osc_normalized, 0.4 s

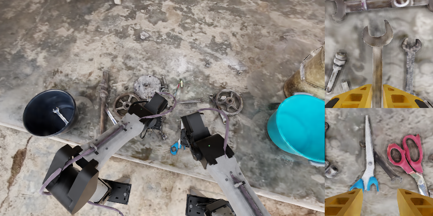R 274 -98 123, 32 3 -95, 6 -100 -2, 35. L 329 81 55, 22 -1 -97, -7 -100 -1, 10. Camera 147 1 753, 34 6 -94, 16 -99 0

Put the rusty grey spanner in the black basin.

[-0.013, 0.098, -0.173, -0.010, 0.057, -0.021, 0.27, -0.040, 0.228, 0.252, 0.007, 0.001, 0.039, 1.00]
